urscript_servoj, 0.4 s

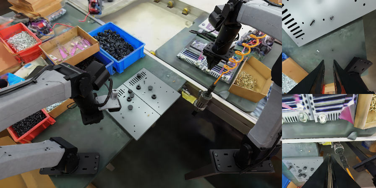R joints 10 113 99 -79 0 53, 356 -248 127, -5 0 -100, -69 -72 4, 5. L joints -30 68 42 -64 0 39, 148 224 78, 1 0 -100, -93 -36 -1, 23. Camera -91 62 614, 54 -1 -84, -2 -100 0
servoj([0.1725, 1.9683, 1.7196, -1.3742, -0.0071, 0.9307]) # right
rq_move(242) # right
servoj([-0.5206, 1.1907, 0.7408, -1.1104, -0.0032, 0.6813]) # left
rq_move(194) # left

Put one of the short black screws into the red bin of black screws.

servoj([-0.0051, 1.9151, 1.7933, -1.4848, -0.0043, 0.7308]) # right
rq_move(255) # right
servoj([-0.5637, 1.2007, 0.6641, -1.0373, -0.0019, 0.6307]) # left
rq_move(193) # left
